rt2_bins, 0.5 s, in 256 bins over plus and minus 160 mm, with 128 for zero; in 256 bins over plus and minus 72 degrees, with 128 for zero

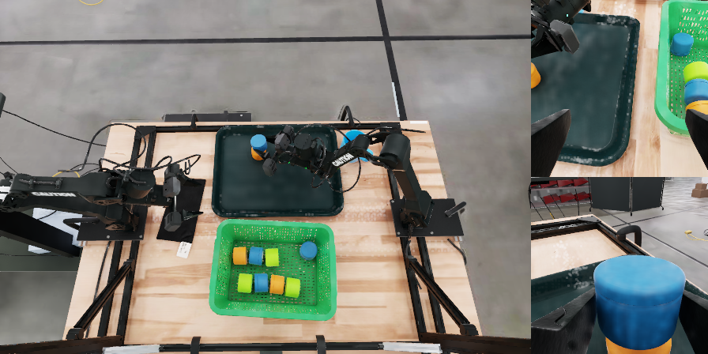R 253 25 92, 46 86 -21, 88 -47 -1, 51. L 18 201 197, 10 -83 -54, -99 -12 0, 80. Camera -301 4 1036, 42 1 -91, -1 -100 -1

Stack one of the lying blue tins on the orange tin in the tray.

0 133 132 109 138 122 128 134 128 128 128 128 128 128 0
